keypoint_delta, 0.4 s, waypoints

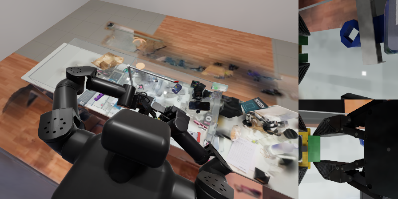R 65 852 320, -32 93 16, 42 -1 91, 52. L 30 875 336, 45 87 -21, 42 0 91, 42. Camera 894, 0 86 51, 100 0 0

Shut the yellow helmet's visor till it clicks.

R502498499502500502498501494 L500500500483499463518499538
